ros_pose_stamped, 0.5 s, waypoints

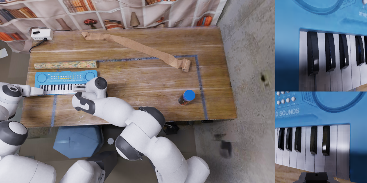R 521 261 69, 13 49 -86, 4 -87 -49, 0. L 524 586 40, 10 -51 -85, -9 -86 51, 0. Camera 199 -47 1152, 26 -2 -96, -6 -100 1
right_pose: {position: {x: 0.5207, y: 0.2608, z: 0.0686}, orientation: {x: -0.965, y: -0.001, z: -0.066, w: 0.255}}
right_gripper: {position: 0.0000}
left_pose: {position: {x: 0.5238, y: 0.5860, z: 0.0400}, orientation: {x: 0.962, y: -0.029, z: 0.059, w: 0.266}}
left_gripper: {position: 0.0001}

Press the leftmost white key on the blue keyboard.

right_pose: {position: {x: 0.5226, y: 0.2600, z: 0.0682}, orientation: {x: -0.964, y: 0.000, z: -0.070, w: 0.258}}
left_pose: {position: {x: 0.5267, y: 0.5867, z: 0.0377}, orientation: {x: 0.964, y: -0.025, z: 0.063, w: 0.258}}
left_gripper: {position: 0.0018}
